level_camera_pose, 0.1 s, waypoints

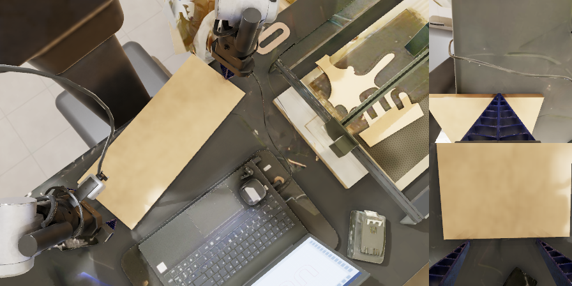R -292 844 11, 20 95 25, 77 0 -63, 103. L 35 849 366, -8 99 -9, 78 0 -63, 0. Camera 863, 0 98 20, 100 0 0
R427711253520595525577500437103 L509712341492599491578500437000

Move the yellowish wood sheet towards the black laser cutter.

R429710254521594526579499438103 L507711340492599490578500437000
